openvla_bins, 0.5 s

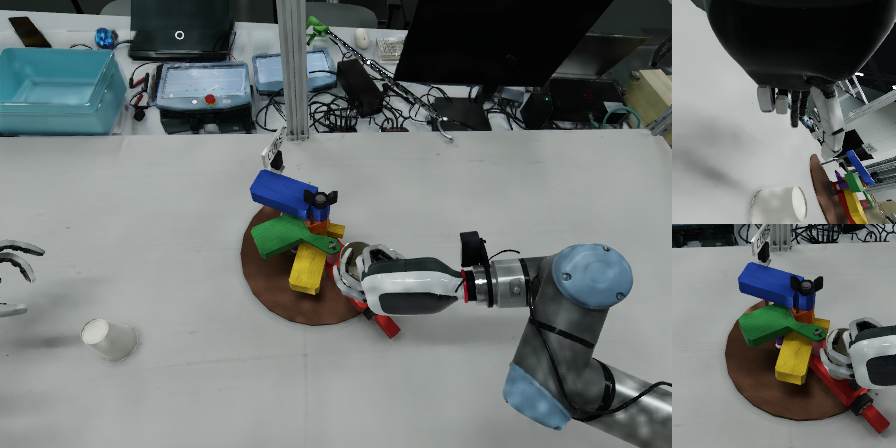R 56 72 722, -30 -20 93, -92 30 -23, 90, tips -28 86 200, -25 190 199, -52 159 185, -19 106 114, -62 116 85. L -554 103 654, 97 -15 22, 26 70 -66, 105, tips -64 -76 186, -60 -195 189, -84 -159 173, -37 -102 119, -80 -117 77. Camera 844, 5 -50 -86

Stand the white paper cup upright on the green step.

140 136 92 128 128 128 239 128 128 128 128 128 128 128 128 128 128 128 128 128 128 128 128 128 128 128 128 128 254 128 128 128 128 128 128 128 128 128 128 128 128 128 128 128
